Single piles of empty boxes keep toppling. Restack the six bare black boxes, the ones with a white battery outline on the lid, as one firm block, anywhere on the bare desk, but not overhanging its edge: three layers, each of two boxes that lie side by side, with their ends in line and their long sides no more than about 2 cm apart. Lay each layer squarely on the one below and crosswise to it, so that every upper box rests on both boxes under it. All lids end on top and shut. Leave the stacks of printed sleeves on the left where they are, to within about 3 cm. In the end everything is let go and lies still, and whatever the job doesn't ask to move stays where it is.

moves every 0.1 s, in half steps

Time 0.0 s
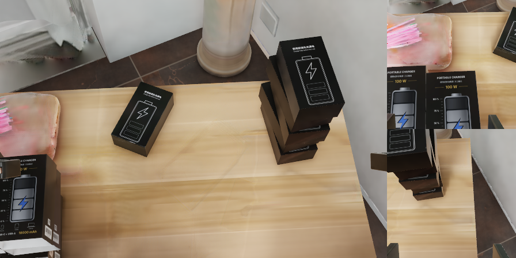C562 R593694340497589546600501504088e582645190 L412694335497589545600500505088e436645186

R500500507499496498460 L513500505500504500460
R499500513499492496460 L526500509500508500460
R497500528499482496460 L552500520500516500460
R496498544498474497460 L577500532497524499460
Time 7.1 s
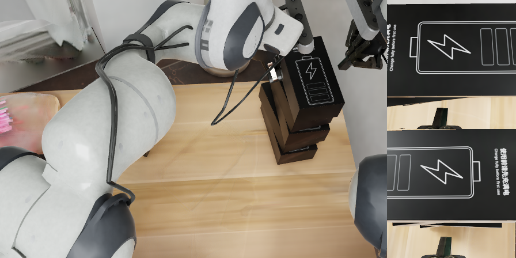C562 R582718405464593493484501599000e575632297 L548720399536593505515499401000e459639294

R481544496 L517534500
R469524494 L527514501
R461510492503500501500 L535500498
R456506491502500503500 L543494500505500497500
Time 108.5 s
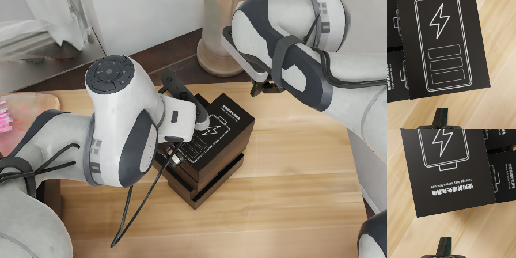C562 R534721391487599491441500581000e573625285 L491723354519598512561498421000e440618239

R486508515499472498500 L490496485507478503500
R485508513499474498500 L488496486507480503500
R488512511500476500500 L488498489507482503500
R488514508498478501500 L486500493507484503500
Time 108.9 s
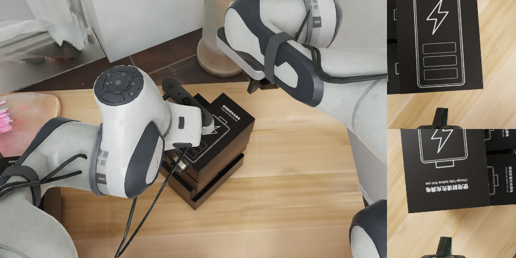C562 R533722393489599490434500575000e572627288 L492725351517598513568498426000e441619236

R491514504498482501500 L483500497507486503500
R492510503498486501500 L481496501507490503500
R494506499498488501500 L481492503507494503500
R494504499498490501500 L480490506508496502500
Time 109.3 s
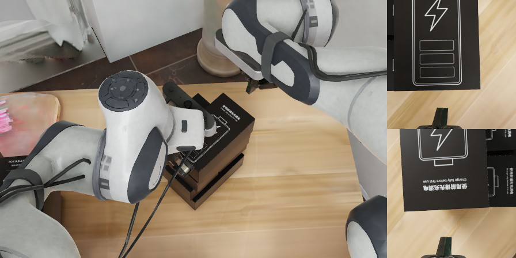C562 R532724394489599490432500573000e571628289 L493726350516598513570498429000e441619236

R495502496498492501500 L478488507508496502500
R495502496498492501500 L478488507508496502500
R495502496498492501500 L481490503506496501500
L486492500
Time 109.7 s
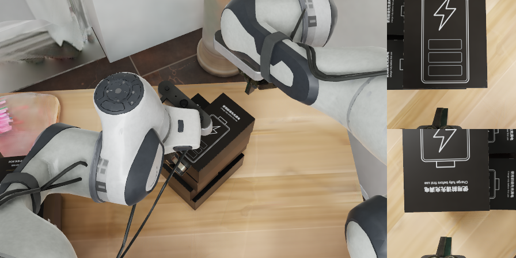C562 R532724394489599489429500571000e571628289 L490725351516598516571500430000e442619234

L493494500
L499498498
hold
L503502501
